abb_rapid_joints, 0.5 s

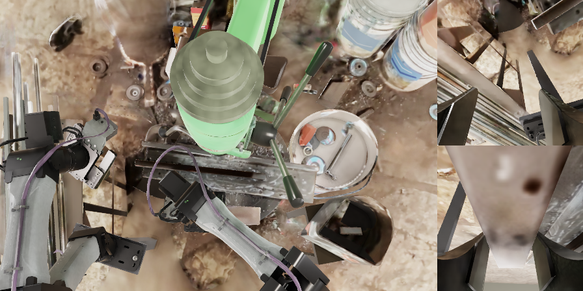R joints 67 129 104 -70 2 -37, 175 33 45, 0 -9 -100, 97 24 -2, 50. L joints 26 65 53 -61 19 46, 199 375 133, 38 -16 -91, -38 -92 0, 75. Camera 119 24 965, 25 8 -96, 29 -96 0
T_ROB_R: MoveAbsJ [66.7,128.7,103.8,-70.0,2.0,-36.7], vmax, fine, tool0;
T_ROB_R: g_MoveTo 50.1;
T_ROB_L: MoveAbsJ [26.3,65.5,53.0,-61.1,18.5,46.3], vmax, fine, tool0;
T_ROB_L: g_MoveTo 75.1;

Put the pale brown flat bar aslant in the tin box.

T_ROB_R: MoveAbsJ [66.7,127.3,104.0,-70.4,2.0,-36.7], vmax, fine, tool0;
T_ROB_R: g_MoveTo 6.9;
T_ROB_L: g_MoveTo 76.0;
